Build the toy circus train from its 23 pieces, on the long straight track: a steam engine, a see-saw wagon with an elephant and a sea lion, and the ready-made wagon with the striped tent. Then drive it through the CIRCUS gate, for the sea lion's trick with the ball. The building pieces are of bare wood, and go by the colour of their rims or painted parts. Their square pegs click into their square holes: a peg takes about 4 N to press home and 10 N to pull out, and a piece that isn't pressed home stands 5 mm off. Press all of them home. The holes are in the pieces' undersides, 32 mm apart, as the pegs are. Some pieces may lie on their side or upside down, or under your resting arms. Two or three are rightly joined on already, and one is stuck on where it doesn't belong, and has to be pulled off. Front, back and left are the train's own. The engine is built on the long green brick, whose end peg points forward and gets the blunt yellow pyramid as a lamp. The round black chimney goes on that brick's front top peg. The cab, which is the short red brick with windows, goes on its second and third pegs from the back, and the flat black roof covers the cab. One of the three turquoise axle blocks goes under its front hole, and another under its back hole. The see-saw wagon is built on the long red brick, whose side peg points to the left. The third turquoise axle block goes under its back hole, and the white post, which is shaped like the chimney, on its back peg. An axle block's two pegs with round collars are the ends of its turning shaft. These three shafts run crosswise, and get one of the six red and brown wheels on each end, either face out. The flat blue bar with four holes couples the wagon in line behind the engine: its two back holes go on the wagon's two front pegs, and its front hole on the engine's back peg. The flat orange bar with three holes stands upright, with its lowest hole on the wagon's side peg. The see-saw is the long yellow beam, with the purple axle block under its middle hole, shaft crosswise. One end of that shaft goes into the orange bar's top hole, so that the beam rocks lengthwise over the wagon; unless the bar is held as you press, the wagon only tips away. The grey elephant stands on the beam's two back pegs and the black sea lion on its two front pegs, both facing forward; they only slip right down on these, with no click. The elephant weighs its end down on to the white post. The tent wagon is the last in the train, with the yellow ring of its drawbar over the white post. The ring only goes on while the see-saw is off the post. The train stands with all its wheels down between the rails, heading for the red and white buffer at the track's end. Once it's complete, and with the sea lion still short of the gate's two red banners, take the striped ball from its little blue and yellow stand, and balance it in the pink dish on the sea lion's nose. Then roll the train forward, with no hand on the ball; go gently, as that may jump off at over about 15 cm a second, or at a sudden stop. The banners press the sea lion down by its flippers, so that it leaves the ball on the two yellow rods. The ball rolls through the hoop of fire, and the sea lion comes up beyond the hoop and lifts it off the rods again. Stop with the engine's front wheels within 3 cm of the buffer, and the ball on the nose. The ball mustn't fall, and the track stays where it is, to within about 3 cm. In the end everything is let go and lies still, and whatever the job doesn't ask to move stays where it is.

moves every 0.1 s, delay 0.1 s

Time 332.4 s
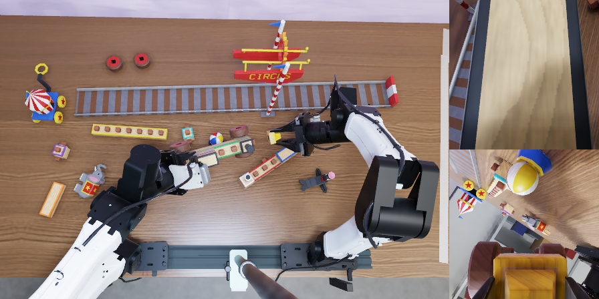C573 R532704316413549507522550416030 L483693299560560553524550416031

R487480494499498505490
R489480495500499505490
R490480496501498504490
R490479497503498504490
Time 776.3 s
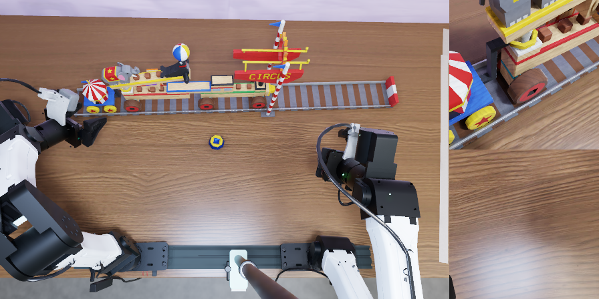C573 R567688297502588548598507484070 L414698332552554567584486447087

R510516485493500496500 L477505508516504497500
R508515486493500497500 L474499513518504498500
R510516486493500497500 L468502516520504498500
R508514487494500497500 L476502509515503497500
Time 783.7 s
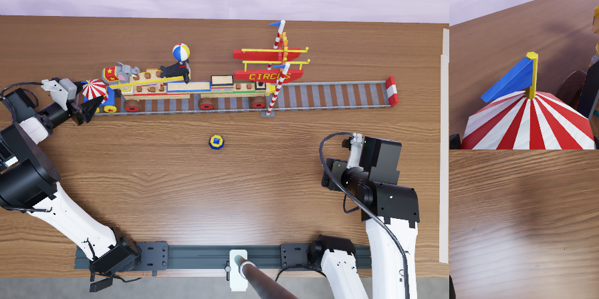C573 R572693292507591541599500483070 L409712356565526571574500433067

L500500500500500500490
L500500500500500500490
L500500500500500500495
L500500500500500500495
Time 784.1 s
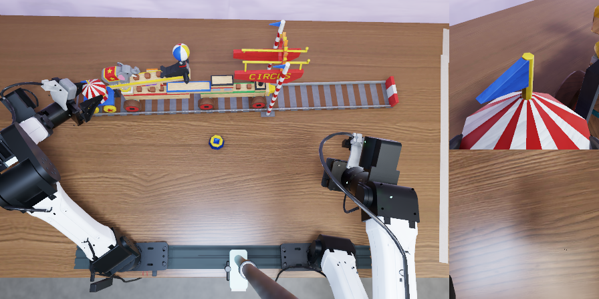C573 R572693292507591541599500483070 L409712356565526571574500433062

L500500500500500500495
L500500500500500500505
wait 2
L501500500
L502500500
L505500500
L507500500
L512500500
L516500500
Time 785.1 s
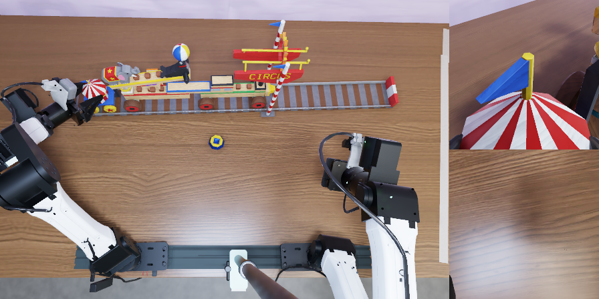C573 R572693292507591541599500483070 L409712356565526571574499433062

L520500500
L522500500
L525500500
L527500501
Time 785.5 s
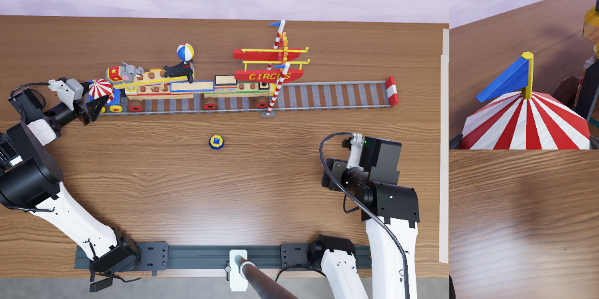C573 R572693292507591541599500483070 L414712356566525571573499432062

L528500501
L528500501
L528500501499497501500
L527500502499497501500
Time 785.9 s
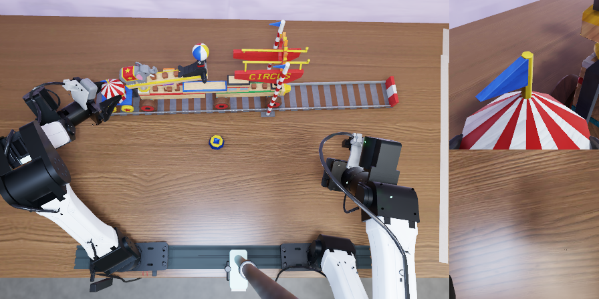C573 R572693292507591541599500483070 L423712356567525570572500431062

L528500502499497501500
L527500502499497501500
L527499502498496501500
L527500501498496501500
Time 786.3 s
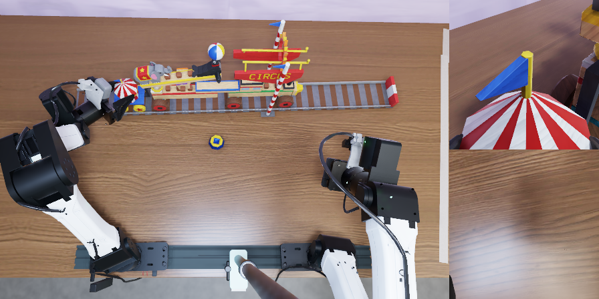C573 R572693292507591541599500483070 L432712356568524569571500430062

L527499501498496501500
L526500501499496501500
L526500501499495501500
L525499501499495501500
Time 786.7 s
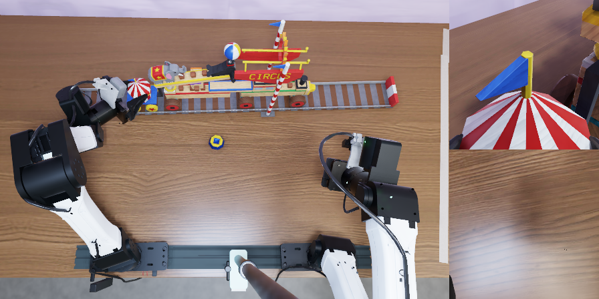C573 R572693292507591541599500483070 L442712357568525569571500430062

L525499501499495501500
L525499502499495501500
L525499502499495501500
L526499501499496501500
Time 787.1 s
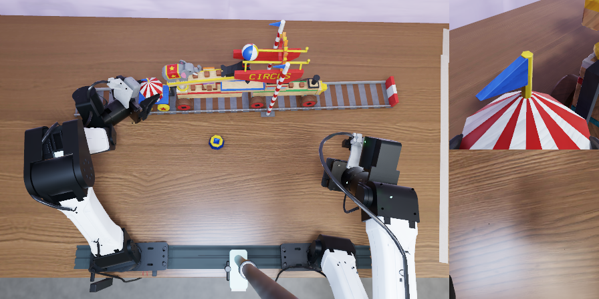C573 R572693292507591541599500483070 L451712357568525569571500430062

L526499501499496501500
L526499501499496501500
L525499501499495500500
L525499501499495500500
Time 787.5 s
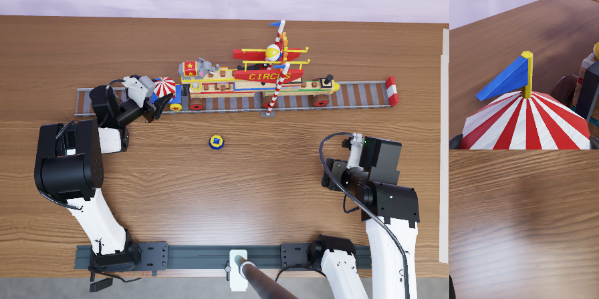C573 R572693292507591541599500483070 L460712358569525568571500429062

L524499501499495500500
L524499501500495501500
L524500501500495501500
L524500501500495500500
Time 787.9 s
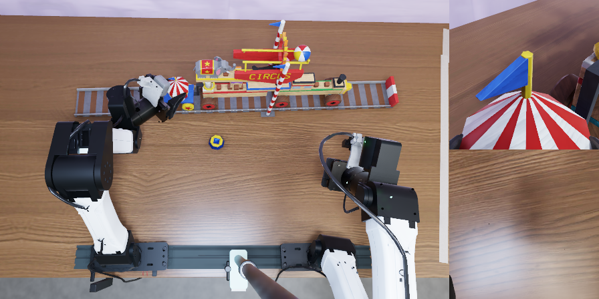C573 R572693292507591541599500483070 L469712358568526568571499430062

L523499501500495500500
L523500502500495500500
L523500502500496500500
L524500502500497499500
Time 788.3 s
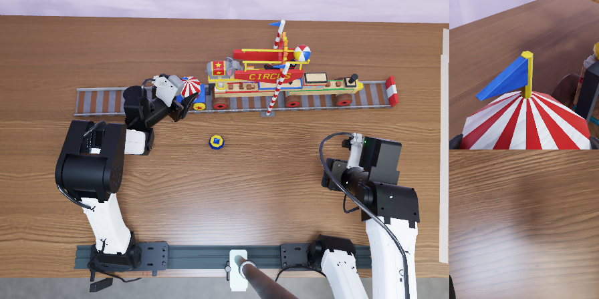C573 R572693292507591541599500483070 L478712358567527570572500431062

L526500503
L527500503
L528500503
L527500503500497499500
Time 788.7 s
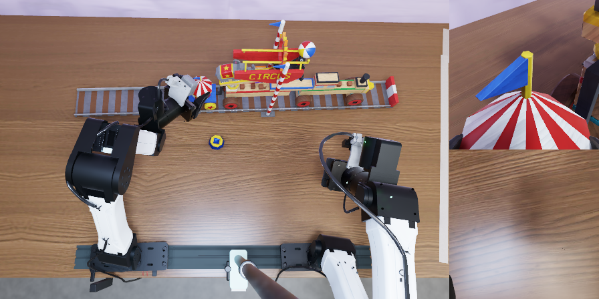C573 R572693292507591541599500483070 L486712358567527570572500431062

L526500503500497499500
L526500503500497499500
L525500503500497499500
L524500503500497499500
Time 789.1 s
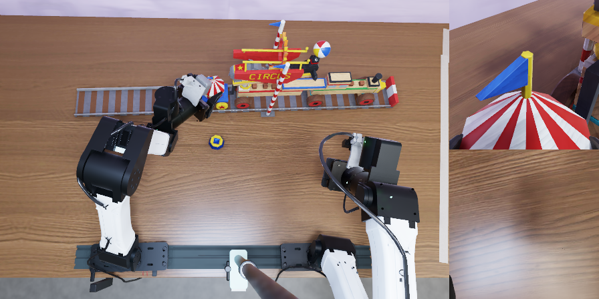C573 R572693292507591541599500483070 L495712359567527570572500431062

L516500503500497499500
L513500503500497499500
L512500503
L511500503
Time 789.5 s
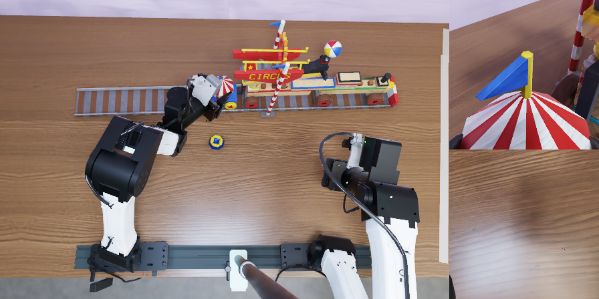C573 R572693292507591541599500483070 L501712359567526570572500431062

L511500502
L510500502
L508500503
L509500503
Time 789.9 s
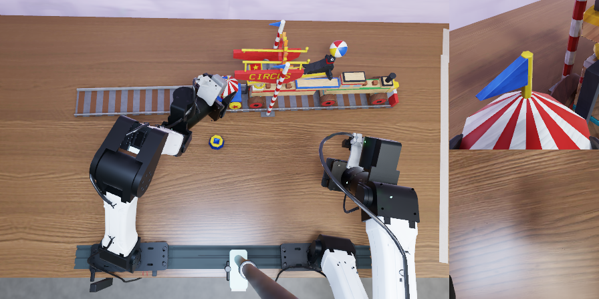C573 R572693292507591541599500483070 L505712359566526570573500431062

L509500503
L507500502
L506500502
L503500502
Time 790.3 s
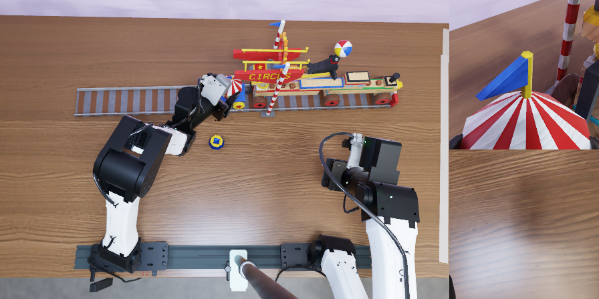C573 R572693292507591541599500483070 L507712359567526570572500431062

L502500502
L502500502
L502500502
L501500502
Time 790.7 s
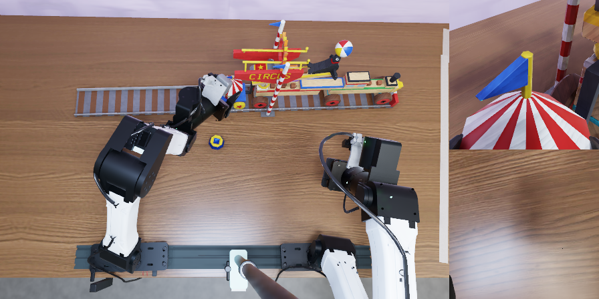C573 R572693292507591541599500483070 L508712359566526570573500431062

hold
L498500502
L498500501
L498500501
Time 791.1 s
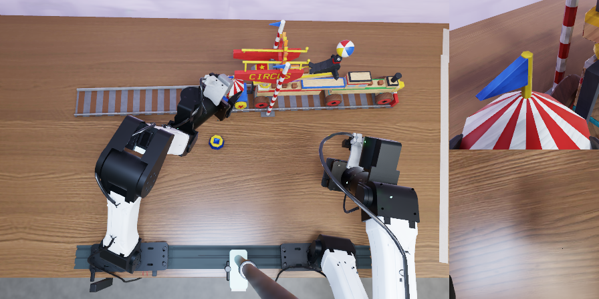C573 R572693292507591541599500483070 L509712359566526570573499432062

L498500501
L498500501
L498500501
L498500501
L498500501500499500508
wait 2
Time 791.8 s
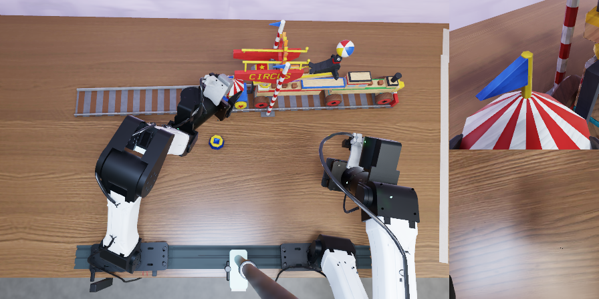C573 R572693292507591541599500483070 L509712359566526570573499432062

hold
hold
L499500500500500500514
hold
L501499499500501500496
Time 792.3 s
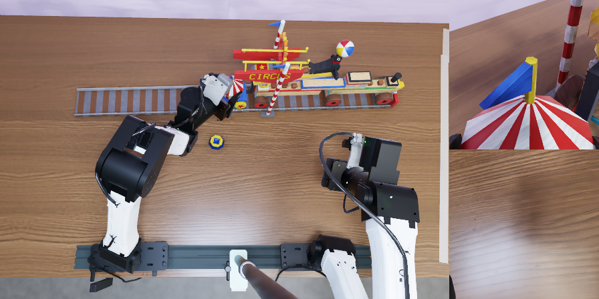C573 R572693292507591542599500483070 L508712360565526571574500433071

L503499497500502500490
L503499497500503500492
L503499497
L502499498
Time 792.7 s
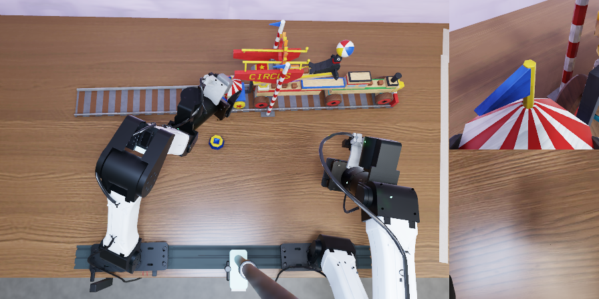C573 R572693292507591542599500483070 L508712360564526572575500434064

L503499498
L502499498
L502499498
hold
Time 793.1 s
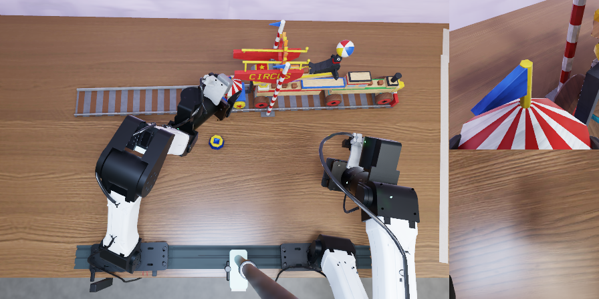C573 R572693292507591542599500483070 L508712360565526571574500433063

hold
hold
hold
hold
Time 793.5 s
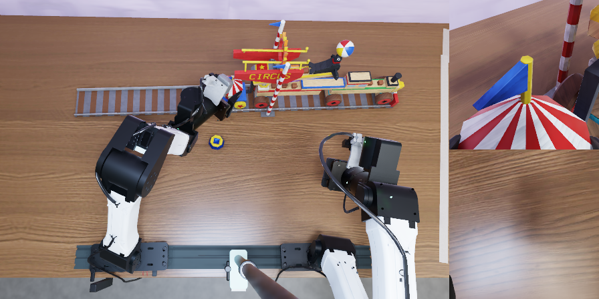C573 R572693292507591542599500483070 L508712359565527571574499432063

L500499500500500500517
L500498500500500500517
L499498501501499500509
L499497501
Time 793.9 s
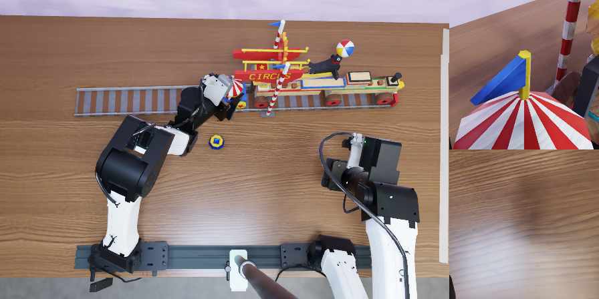C573 R572693292507591542599500483070 L508713359566527570573499432079

L499497501
L499497501
L499497501
L499497501
L499497501
L499497501
L499497501
L499498501
L500498500
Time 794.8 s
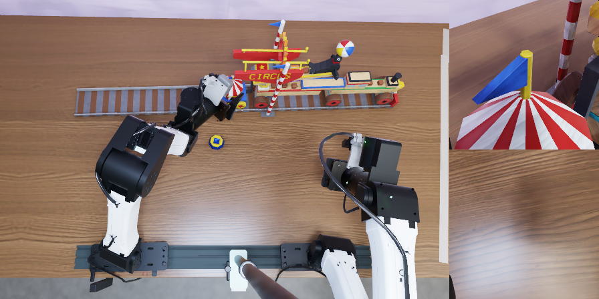C573 R572693292507591542599500483070 L508713359565527571574500432079

hold
hold
hold
L494497494
L488494487500499500500
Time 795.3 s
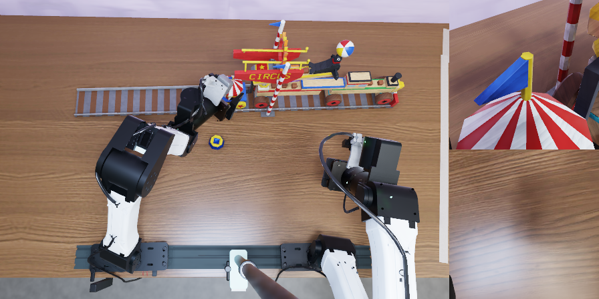C573 R572693292507591542599500483070 L508713359565527571574500432079

L480490477500498499500
L474483474501497499500
L478482482502497498500
L476482483500496499500
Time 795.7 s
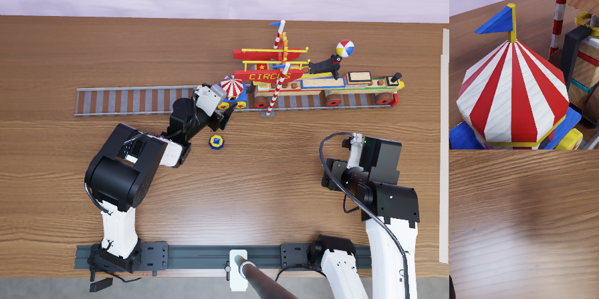C573 R572693292507591542599500483070 L502712350564529571575499433079

L474485480497495501500
L469489474493494502500
L466492474490492503500
L465498474487491505500
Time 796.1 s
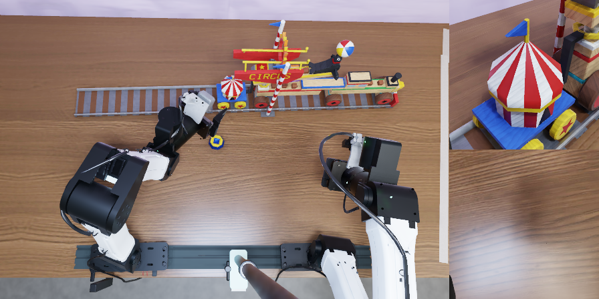C573 R572693292507591542599500483070 L494704343561529574577499437079

L463505472483490506500
L473512480485493505500
L471515479483492505500
L469518475480491505500
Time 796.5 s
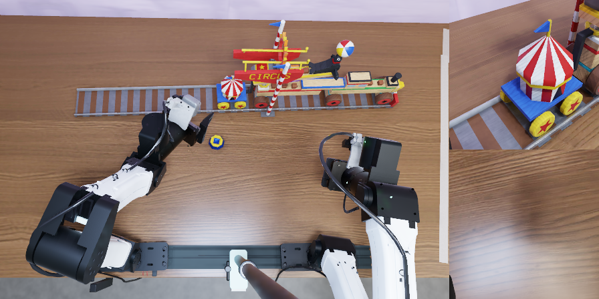C573 R572693292507591542599500483070 L485699336554535577582499443079

L464516470479490506500
L462510468479488506500
L461513467477488506500
L464520467476488506500
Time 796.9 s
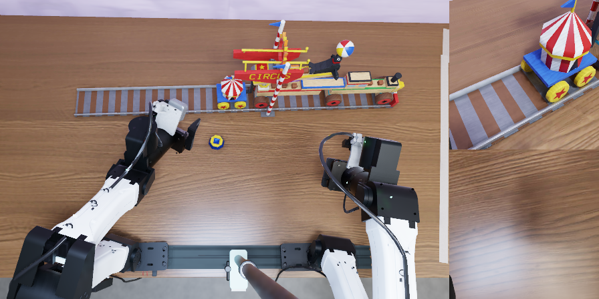C573 R572693292507591542599500483070 L475696330545545577587497451079

L463520466475488506500
L462517466475487506500
L466511470478488505500
L466505470480487505500
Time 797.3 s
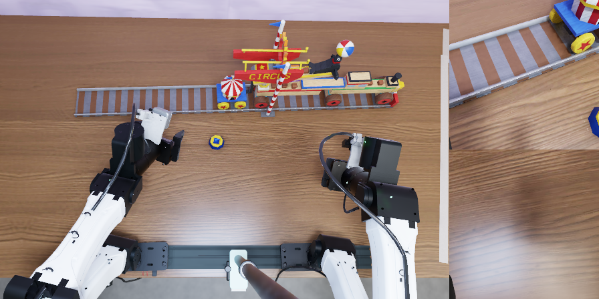C573 R572693292507591542599500483070 L464698321533560573593495463079

L465504468479486505500
L468504470481487504500
L466502469481486503500
L465502466480485503500
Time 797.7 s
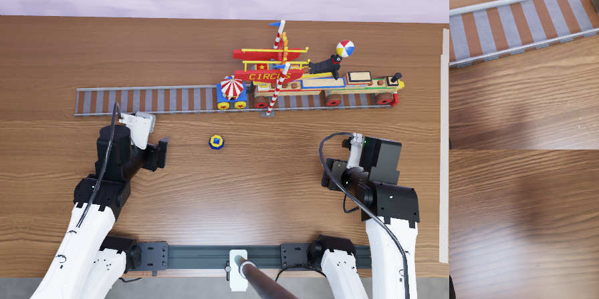C573 R572693292507591542599500483070 L454696314521570568597495475079

L470502469482486503500
L469500468482485502500
L469500466482485502500
L471500469484486501500
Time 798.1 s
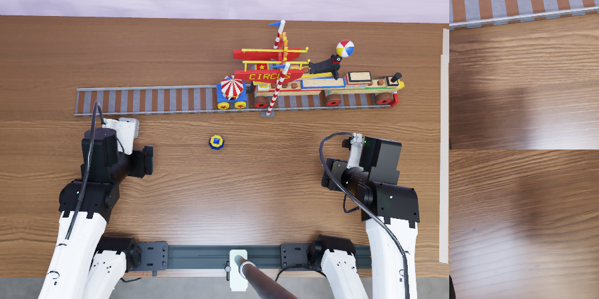C573 R572693292507591542599500483070 L444695307510579560599496489079

L475499471485487501500
L479500473486488500500
L481499475488488500500
L487499480490491500500
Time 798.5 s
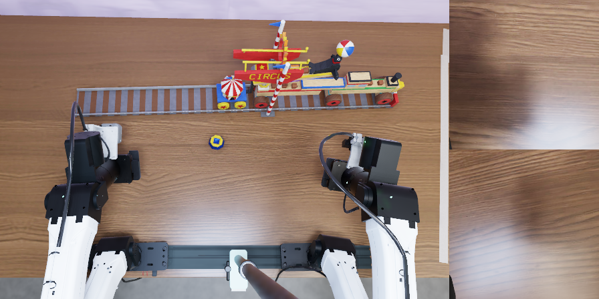C573 R572693292507591542599500483070 L436694301501585553600497502079

L489498483492492499500
L490497485492492499500
L490497486493492499500
L491497487494493499500
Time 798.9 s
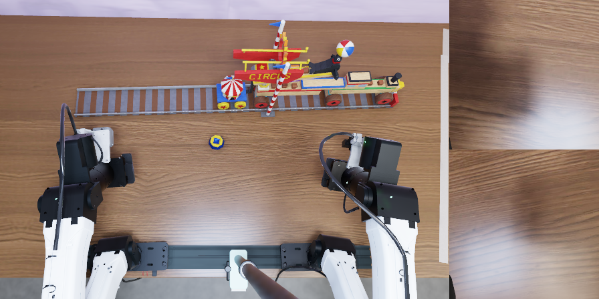C573 R572693292507591542599500483070 L433694297497587548600498509079

L493498488494494499500
L493497489495494499500
L493496489495494499500
L493496489495494499500
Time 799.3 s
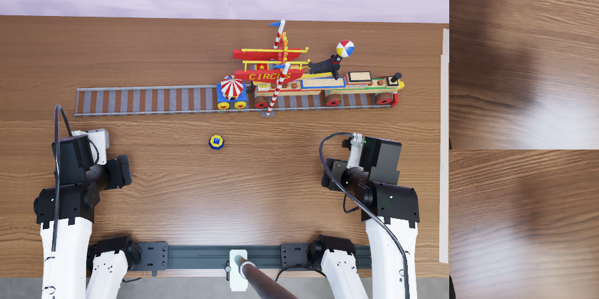C573 R572693292507591542599500483070 L431694295495589546599499513079

L495496491495495499500
L497497492496496499500
L498497494496497499500
L499498494496497499500
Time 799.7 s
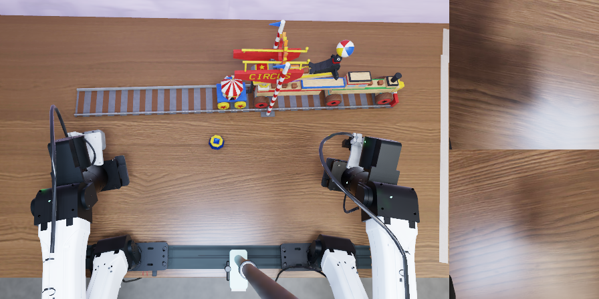C573 R572693292507591542599500483070 L429693294494589545599499516079

L499498494497497499500
L499498494497497498500
L499499495497498499500
L500500497498498499500
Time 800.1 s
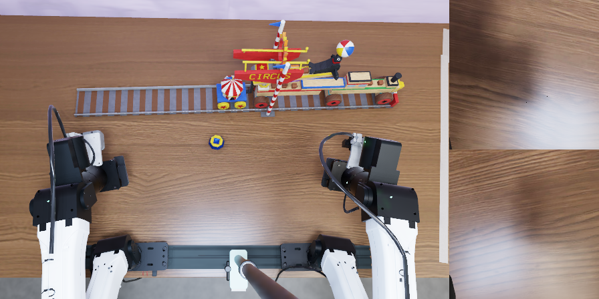C573 R572693292507591542599500483070 L429693293493590544599499517079

L501501498
hold
hold
hold
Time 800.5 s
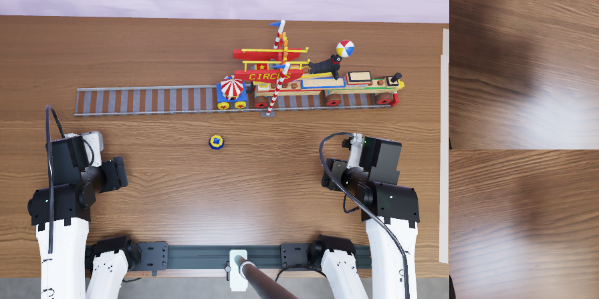C573 R572693292507591542599500483070 L429693292493590542598498519079

hold
hold
hold
hold
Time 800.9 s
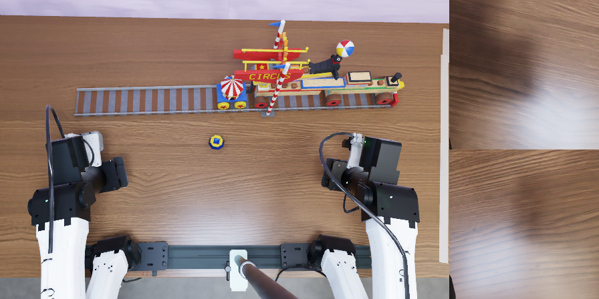C573 R572693292507591542599500483070 L429693292493591542598498519079

hold
hold
hold
hold
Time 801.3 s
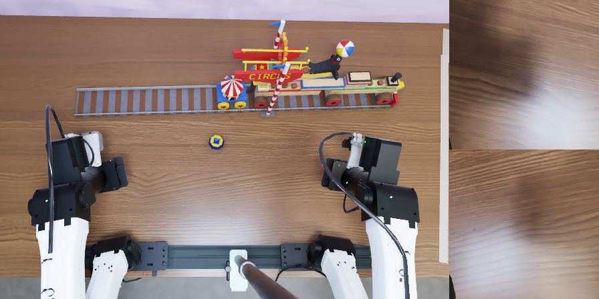C573 R572693292507591542599500483070 L429693292493591542598498519079

hold
hold
hold
hold
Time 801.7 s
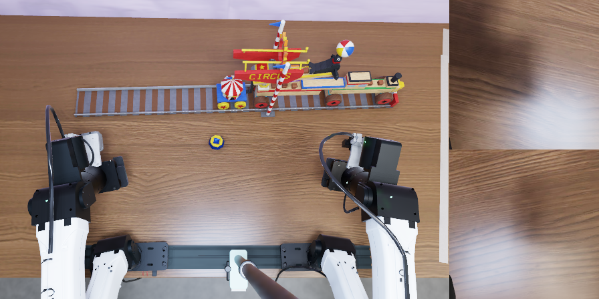C573 R572693292507591542599500483070 L429693292493591542598498519079

done
